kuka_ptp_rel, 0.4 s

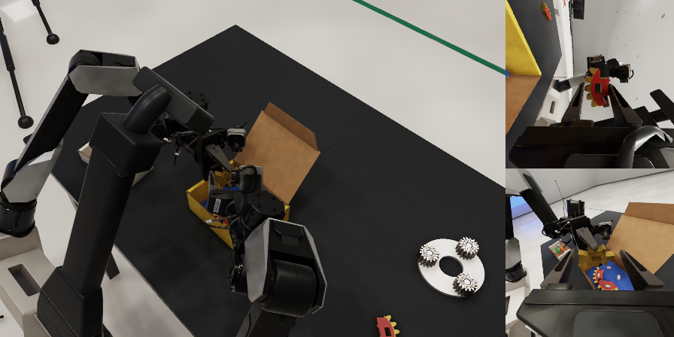R joints 44 86 -23 -71 10 -8, 300 -33 204, 53 84 -12, 81 -54 -24, 82. L joints -34 105 -51 -61 -66 -73, 308 -16 188, -12 -99 11, 11 10 99, 39. Camera -106 -516 964, 45 47 -76, 72 -69 0

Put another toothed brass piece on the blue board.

R: PTP_REL {A1 0.30, A2 -0.31, A3 -0.60, A4 1.29, A5 -0.44, A6 -0.24}
R: GRIP(83.6)
L: PTP_REL {A1 -0.06, A2 0.23, A3 -0.21, A4 0.28, A5 0.05, A6 0.06}
L: GRIP(13.6)
